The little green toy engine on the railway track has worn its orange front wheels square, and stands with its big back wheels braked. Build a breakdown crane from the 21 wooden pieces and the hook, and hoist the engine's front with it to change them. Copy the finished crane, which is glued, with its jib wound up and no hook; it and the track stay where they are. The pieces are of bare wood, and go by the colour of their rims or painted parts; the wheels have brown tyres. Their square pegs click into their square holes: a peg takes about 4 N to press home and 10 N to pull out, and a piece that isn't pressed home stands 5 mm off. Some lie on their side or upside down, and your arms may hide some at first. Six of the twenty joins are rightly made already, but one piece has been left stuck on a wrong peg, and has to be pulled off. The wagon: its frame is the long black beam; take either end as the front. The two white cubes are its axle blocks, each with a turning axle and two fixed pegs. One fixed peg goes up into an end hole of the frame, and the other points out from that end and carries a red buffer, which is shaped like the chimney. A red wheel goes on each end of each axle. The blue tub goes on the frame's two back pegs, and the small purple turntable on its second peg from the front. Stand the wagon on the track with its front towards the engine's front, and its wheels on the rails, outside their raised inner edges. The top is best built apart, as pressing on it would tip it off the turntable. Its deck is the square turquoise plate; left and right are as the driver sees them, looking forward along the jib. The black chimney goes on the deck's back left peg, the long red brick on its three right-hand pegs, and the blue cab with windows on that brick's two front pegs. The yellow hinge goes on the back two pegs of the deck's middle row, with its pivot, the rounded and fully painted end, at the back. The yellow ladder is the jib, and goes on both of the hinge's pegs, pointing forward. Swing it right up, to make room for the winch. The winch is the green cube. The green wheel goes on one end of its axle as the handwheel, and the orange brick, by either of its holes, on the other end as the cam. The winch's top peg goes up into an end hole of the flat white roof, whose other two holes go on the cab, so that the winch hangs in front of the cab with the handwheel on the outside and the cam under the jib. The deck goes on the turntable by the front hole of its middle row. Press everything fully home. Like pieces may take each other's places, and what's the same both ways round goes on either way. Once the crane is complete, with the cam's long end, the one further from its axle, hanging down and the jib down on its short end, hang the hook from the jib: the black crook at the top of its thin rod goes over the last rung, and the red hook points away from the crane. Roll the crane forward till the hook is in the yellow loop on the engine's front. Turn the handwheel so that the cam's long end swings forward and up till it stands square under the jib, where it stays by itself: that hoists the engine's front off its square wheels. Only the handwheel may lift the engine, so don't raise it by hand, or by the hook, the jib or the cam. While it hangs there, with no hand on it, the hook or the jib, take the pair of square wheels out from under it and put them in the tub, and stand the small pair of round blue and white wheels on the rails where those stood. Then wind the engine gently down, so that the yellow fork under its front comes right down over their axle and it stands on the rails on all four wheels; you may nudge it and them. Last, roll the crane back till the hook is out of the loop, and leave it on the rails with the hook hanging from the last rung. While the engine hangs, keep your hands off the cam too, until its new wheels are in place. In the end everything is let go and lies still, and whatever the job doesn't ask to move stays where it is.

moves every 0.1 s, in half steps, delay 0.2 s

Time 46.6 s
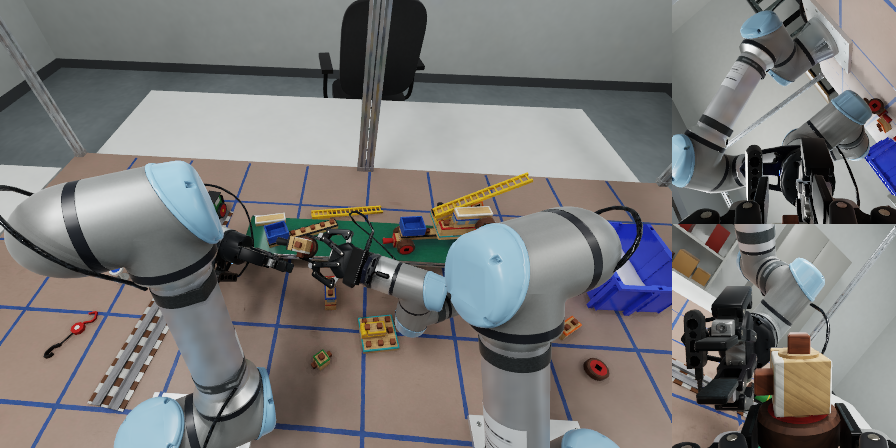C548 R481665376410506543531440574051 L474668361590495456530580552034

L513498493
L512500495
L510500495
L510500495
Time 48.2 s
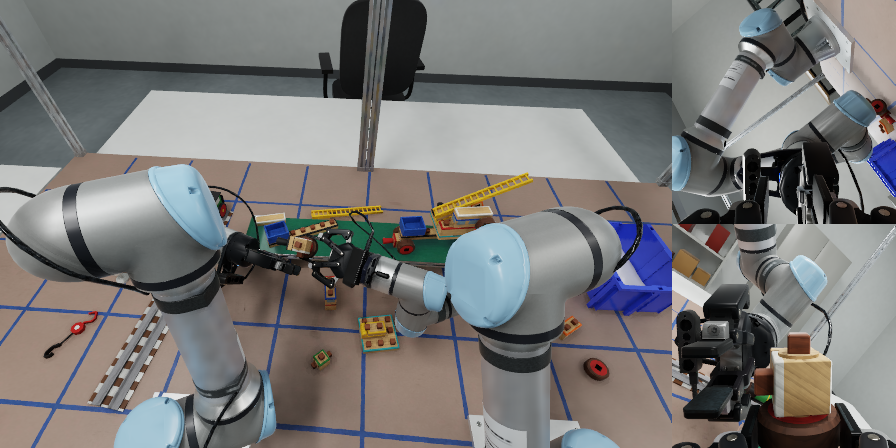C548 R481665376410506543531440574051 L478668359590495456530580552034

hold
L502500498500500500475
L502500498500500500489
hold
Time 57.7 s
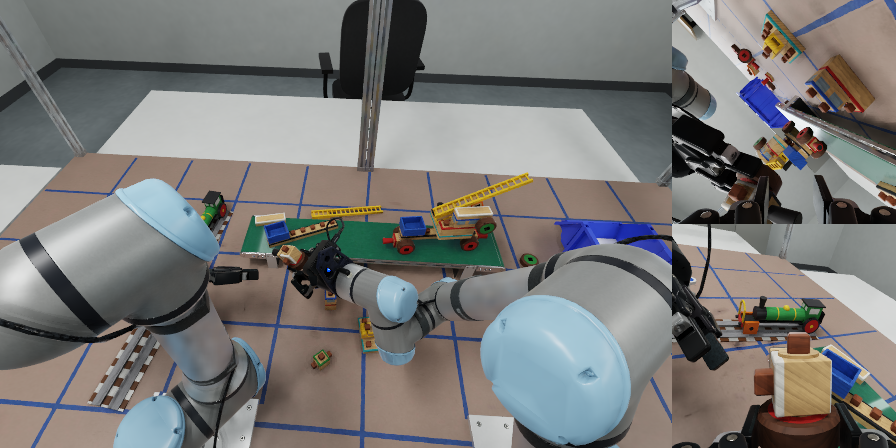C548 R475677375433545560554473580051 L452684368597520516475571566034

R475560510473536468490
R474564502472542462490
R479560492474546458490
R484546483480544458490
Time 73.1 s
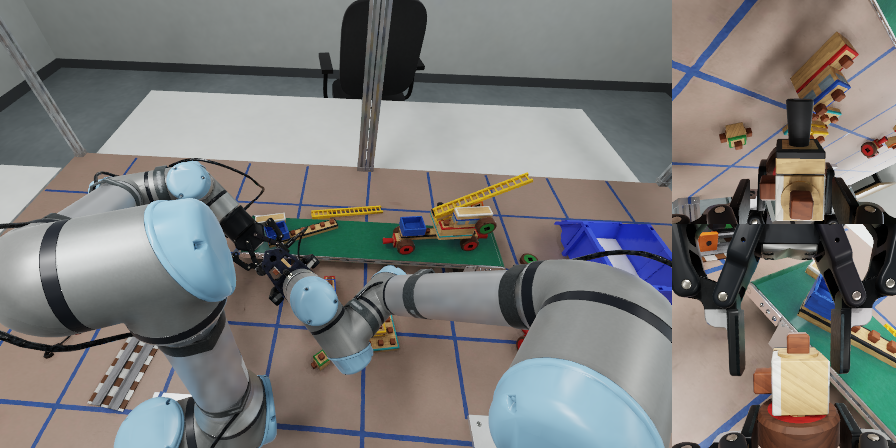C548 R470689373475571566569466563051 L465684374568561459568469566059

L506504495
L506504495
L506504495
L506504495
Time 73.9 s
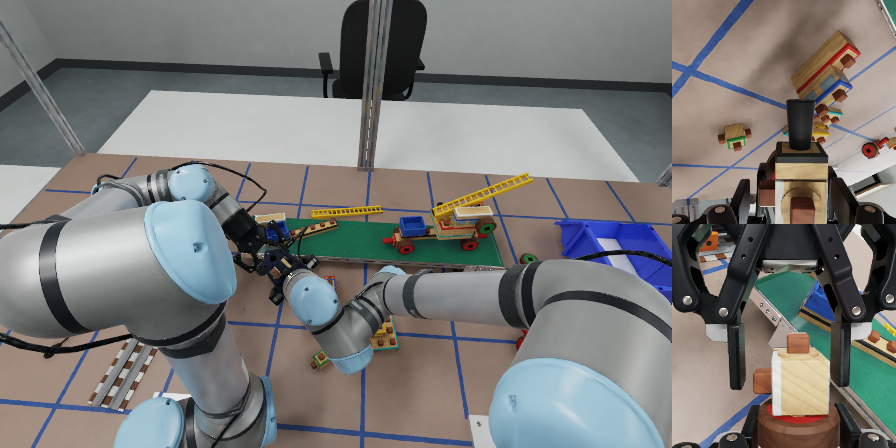C548 R470689373475571566569466563051 L466685373568561459568469566059

L506504497
L504502498500500500460
L504502498500500500460
L502502498500500500460
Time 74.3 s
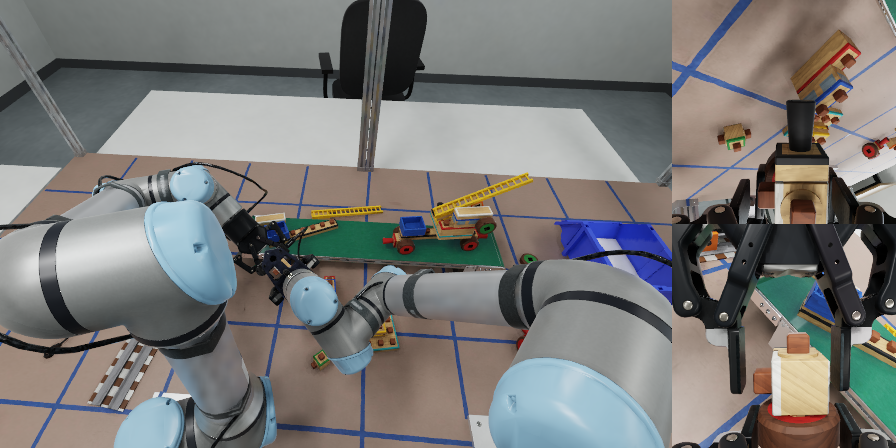C548 R470689373475571566569466563051 L467685373568561459568469566059

hold
L502500498500500500460
L502500498500500500460
L502500498500500500460
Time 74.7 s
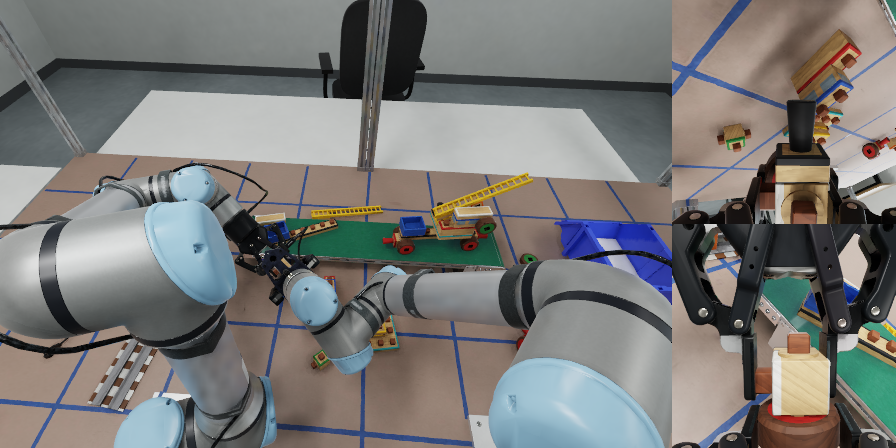C548 R471689373475571566569466563051 L467685372568561459568469566043

L502500498500500500460
hold
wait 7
R500500500500500500517
R500500500500500500517
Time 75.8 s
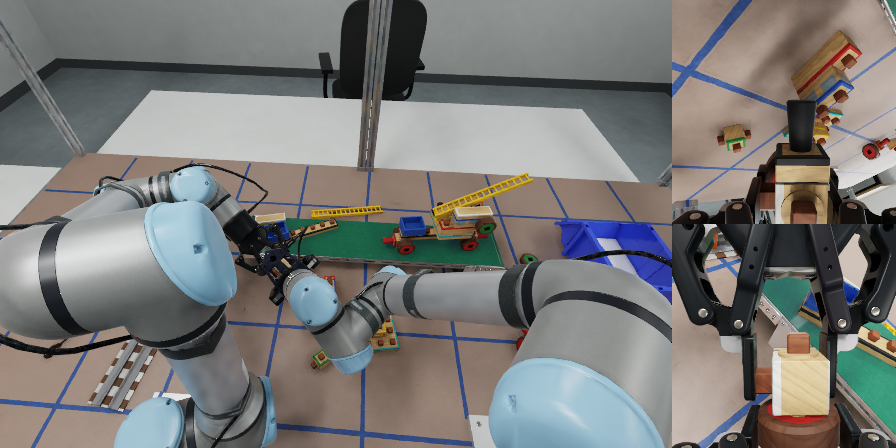C548 R471689373475571566569466563051 L467686372568561459568469566043

R500500500500500500517
R500500500500500500517
R500498500500500500517
R502496498500500500505
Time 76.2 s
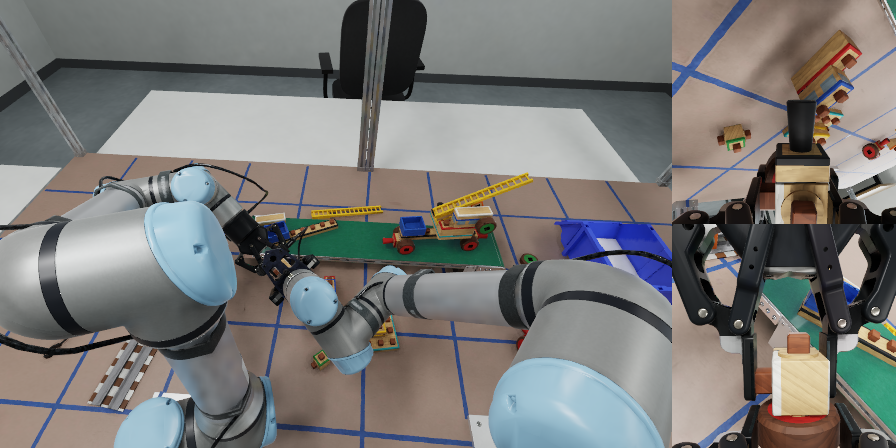C548 R471689373475571565569466563057 L467686372568561459568469566043

R505488489
R509480483
R508478479
R510474475
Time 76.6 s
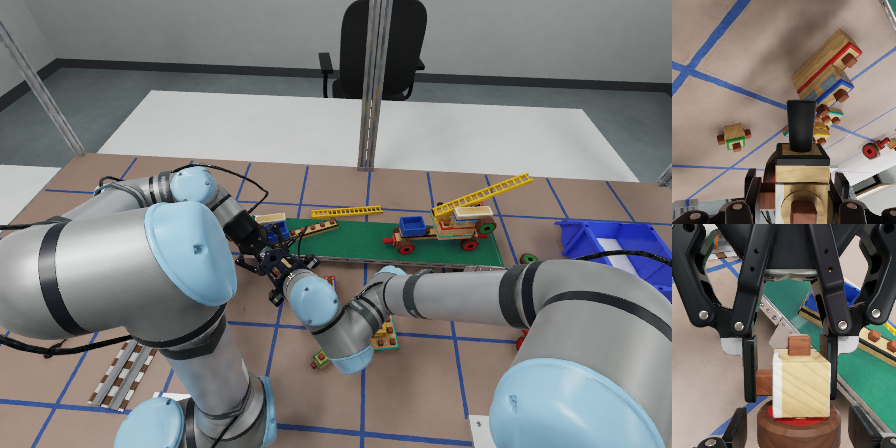C548 R471689373475571565569466564068 L467686372568561459568469566043

R510470473
R510472475
R512470473
R512470473
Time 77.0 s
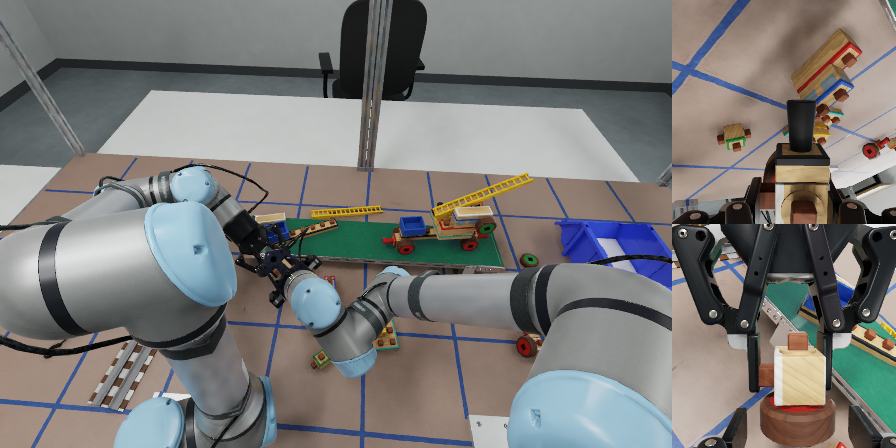C548 R472686370475571565569466564068 L467685372568561459568469566043

R512472473
R508478479
R505486488
R503492492
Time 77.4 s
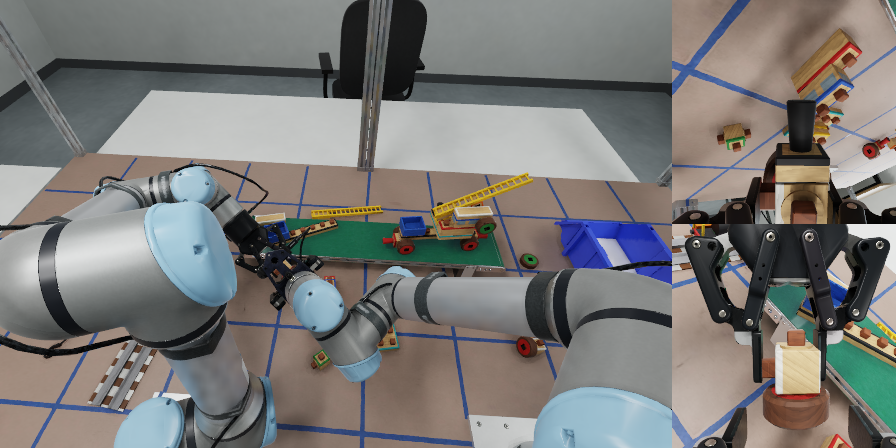C548 R473683367475571565569466564068 L467685372568561459568469566043

R502496496
R502496498
hold
hold
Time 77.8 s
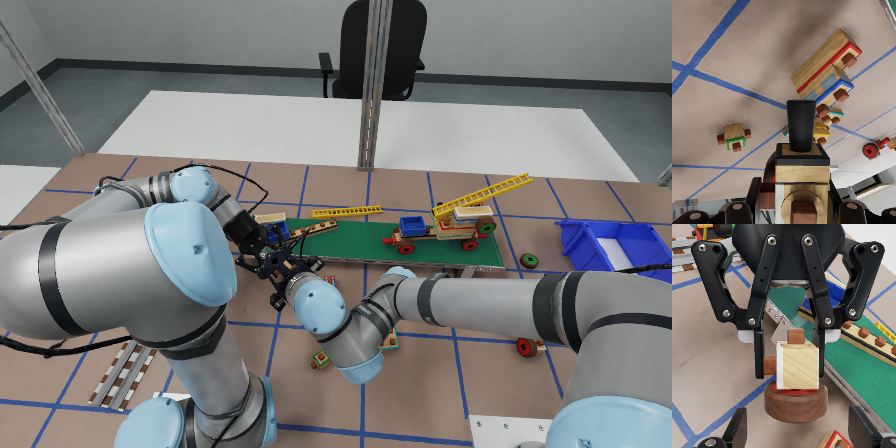C548 R473682366475571565569466564068 L467685372568561459568469566043

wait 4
R500496502
R501482506496502502500
R501460512490506503500
R502432518484510505500
R510404523479514508500
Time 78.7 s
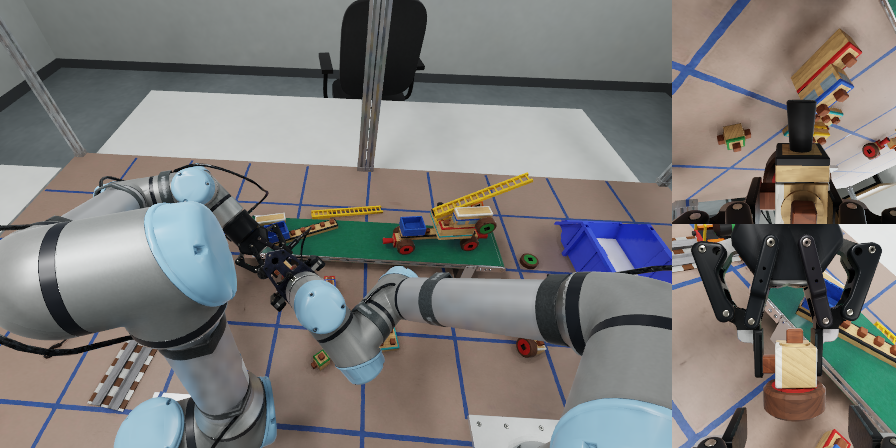C548 R473681366475572565569466564068 L467685372568561459568469566043

R518380522475518510500
R528364518471520513500
R537354511469522513500
R544352502471522513500
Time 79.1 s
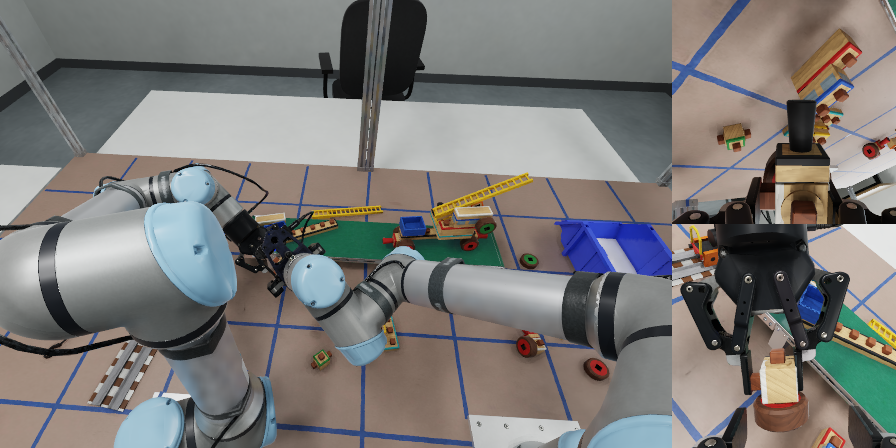C548 R474671367476576560573473563068 L467685372568561459568469566043

R550360493473522510500
R547378490477520508500
R539406490482516506500
R528438493488510505500
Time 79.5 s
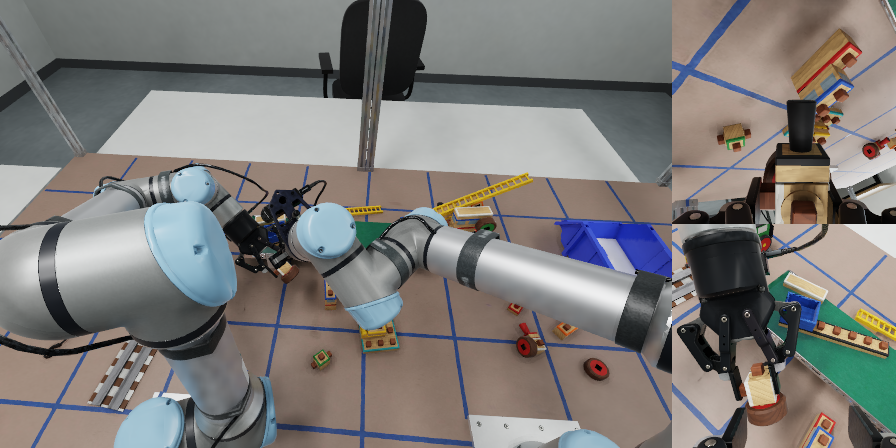C548 R478654368477582553579484559068 L467685372568561459568469566043

R518462498492506503500
R510480501
R506490503
R505494506
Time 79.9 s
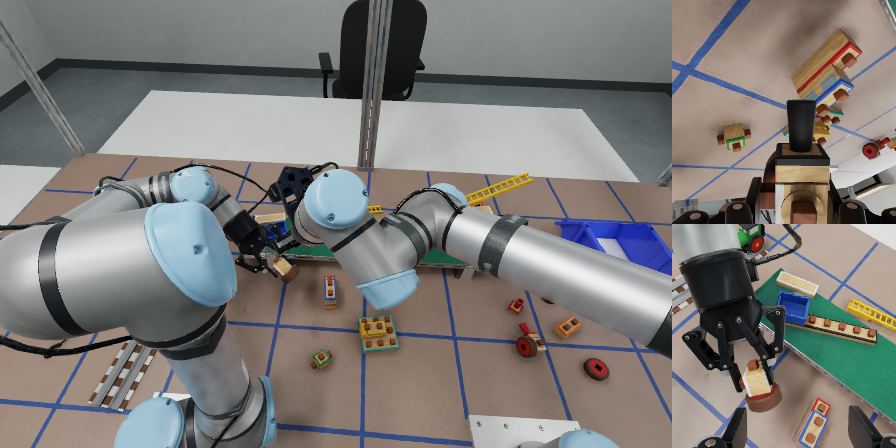C548 R482645366478584549582489556068 L467685372568561459568469566043

R505496506
R503498506
R502498504
hold
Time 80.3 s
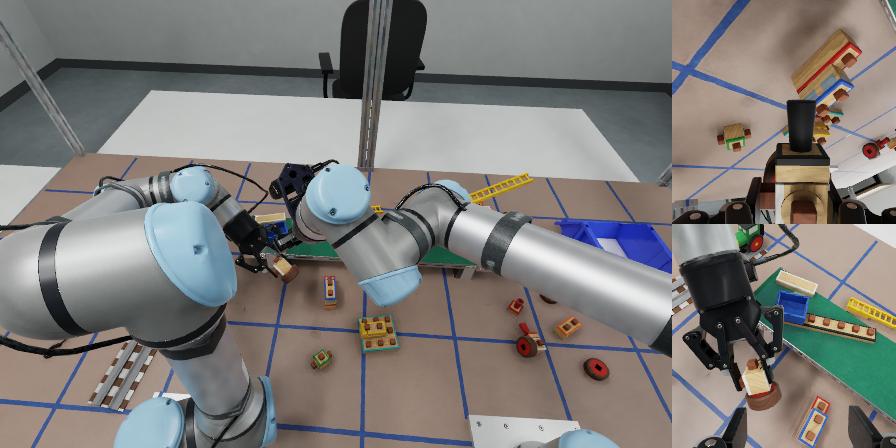C548 R482644366478585548583490555068 L467685372568561459568469566043

hold
R504506502498502502500
R518524504488510505500
R541548510473522510500
R569578512455536516500
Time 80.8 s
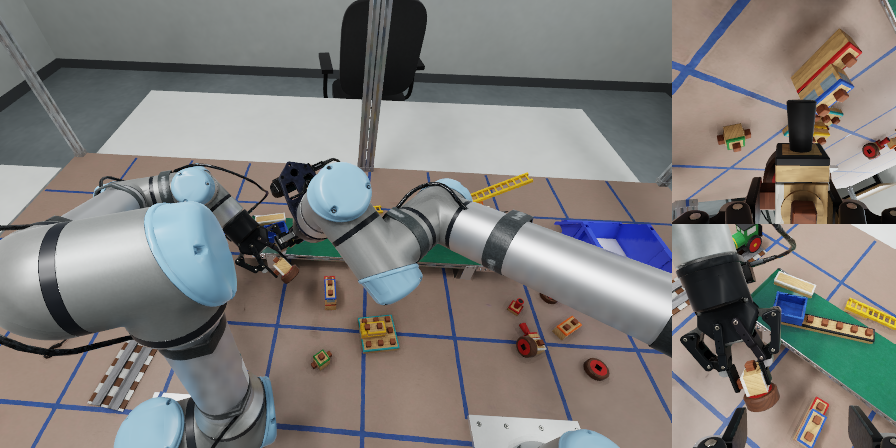C548 R483644367478585548583491555068 L467685372568561459568469566043

R595604511436554524500
R619620507420572531500
R634624498405588539500
R641618485394604546500
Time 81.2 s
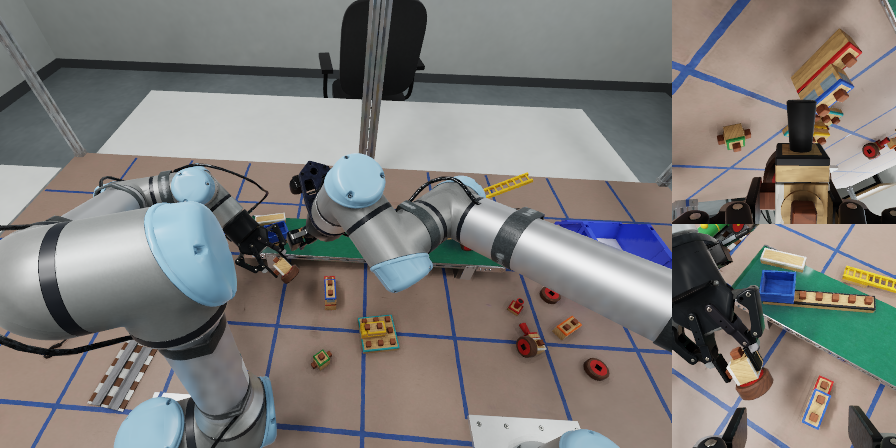C548 R490652369478590537590504544068 L467685372568561459568469566043

R641602477384618551500
R634580472376630555500
R622552473373638560500
R609522482373640562500
